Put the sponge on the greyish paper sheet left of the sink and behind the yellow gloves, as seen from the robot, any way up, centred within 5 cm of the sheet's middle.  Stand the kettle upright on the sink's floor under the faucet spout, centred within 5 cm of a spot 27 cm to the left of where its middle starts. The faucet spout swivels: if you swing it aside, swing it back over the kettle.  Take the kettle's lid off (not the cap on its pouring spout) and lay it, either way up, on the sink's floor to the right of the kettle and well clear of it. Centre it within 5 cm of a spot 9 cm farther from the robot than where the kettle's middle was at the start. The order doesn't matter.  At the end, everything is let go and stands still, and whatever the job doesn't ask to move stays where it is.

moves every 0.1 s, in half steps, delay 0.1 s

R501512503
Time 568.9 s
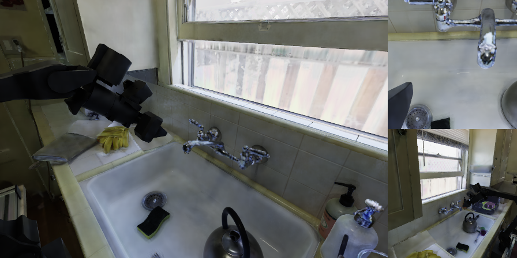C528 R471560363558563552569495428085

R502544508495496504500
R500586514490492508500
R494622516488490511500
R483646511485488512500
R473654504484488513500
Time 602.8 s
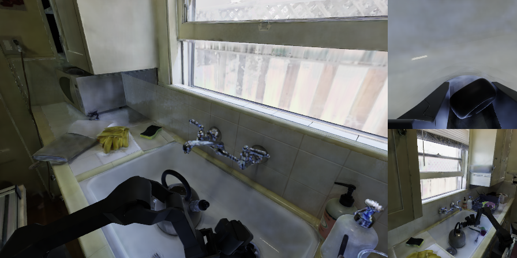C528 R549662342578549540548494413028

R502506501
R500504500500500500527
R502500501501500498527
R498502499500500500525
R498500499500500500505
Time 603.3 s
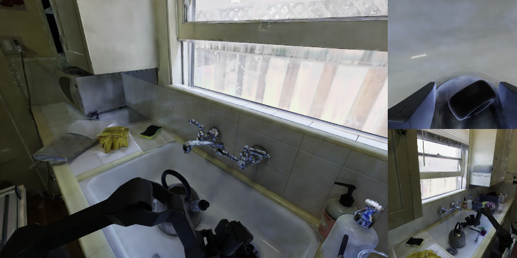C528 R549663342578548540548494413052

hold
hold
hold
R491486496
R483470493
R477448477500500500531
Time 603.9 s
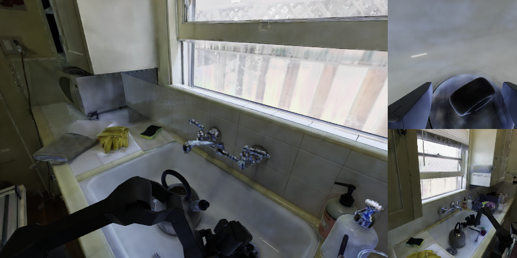C528 R548661341578548540548494413054

R472432467500500500531
R469430463500500500519
R473434465
R483464479
R494490494
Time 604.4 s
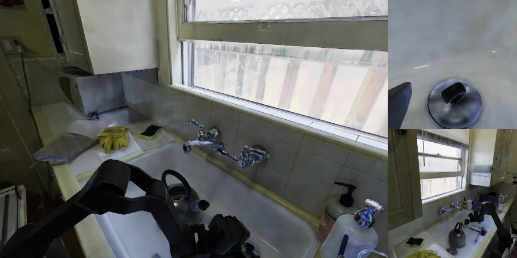C528 R542646334578548540548495412087

hold
hold
hold
hold
hold
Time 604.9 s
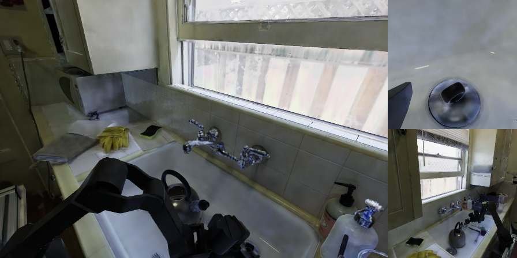C528 R541645334578548540548495413086

hold
hold
hold
hold
hold
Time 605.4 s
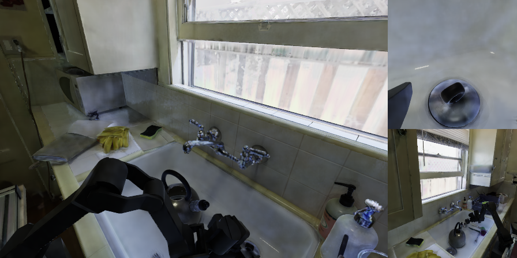C528 R541645334578548540548495413086

hold
hold
hold
hold
hold
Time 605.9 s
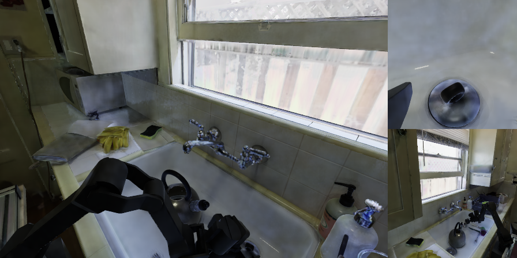C528 R541645334578548540548495413086

done
